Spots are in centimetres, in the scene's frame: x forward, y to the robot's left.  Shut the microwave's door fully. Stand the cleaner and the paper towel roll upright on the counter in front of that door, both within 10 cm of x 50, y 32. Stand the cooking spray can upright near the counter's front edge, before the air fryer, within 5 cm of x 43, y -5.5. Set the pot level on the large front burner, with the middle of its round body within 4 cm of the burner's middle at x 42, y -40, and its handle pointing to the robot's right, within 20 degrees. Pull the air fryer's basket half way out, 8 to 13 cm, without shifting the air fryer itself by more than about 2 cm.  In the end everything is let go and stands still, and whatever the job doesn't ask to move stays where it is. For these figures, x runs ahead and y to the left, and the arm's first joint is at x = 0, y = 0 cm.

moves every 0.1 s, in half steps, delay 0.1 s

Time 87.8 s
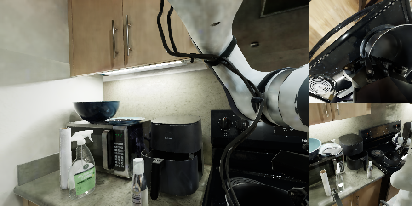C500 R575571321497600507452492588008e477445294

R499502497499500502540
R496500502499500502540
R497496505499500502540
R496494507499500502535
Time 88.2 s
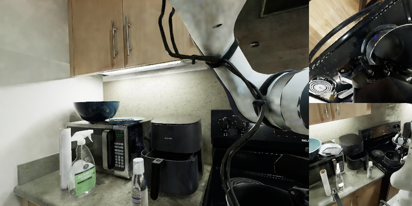C500 R575572320498600507453493588041e477446294

R496494507499500502525
R497494505499500502516
R497494505499500502508
R496494502
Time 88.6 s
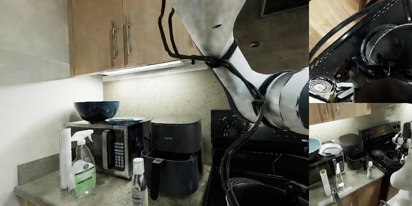C500 R575572321498600507452493588071e477446294

R497496501
R497496498
R497496498
hold
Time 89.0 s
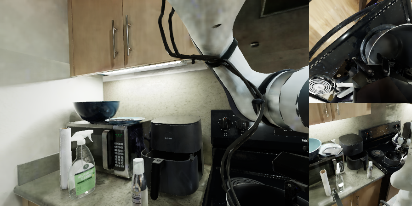C500 R575572321497600507452493587071e477446294

hold
hold
R498450499
R498400499
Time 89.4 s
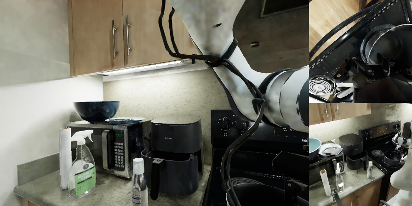C500 R575571321497600506452493588071e477445294

R500356500
R499332497
R498376496
R497432494
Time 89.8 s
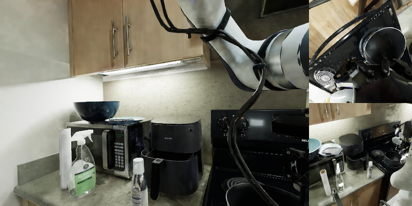C500 R575552321497600507453493588071e471441292

R496484495
R500512496
R501518498
R502518497
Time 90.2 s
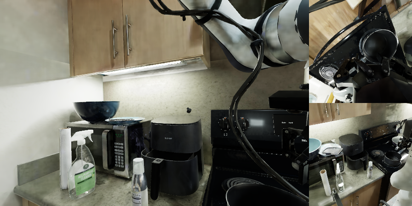C500 R575545321497600507453493588071e467439291

R503514499
R503508499
R503504502
R505500503
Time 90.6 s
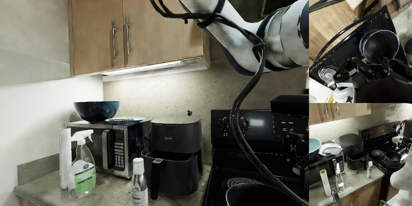C500 R574547320496600506453493588071e468439291

R505498503
R505498503
hold
hold
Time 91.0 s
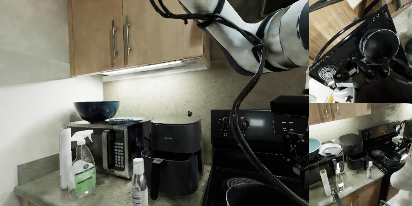C500 R575547321497600506453493588071e468440291

hold
hold
hold
hold
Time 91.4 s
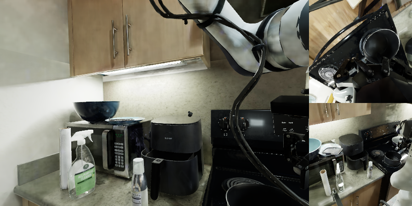C500 R575547321497600506453493588071e468440291

hold
hold
hold
hold
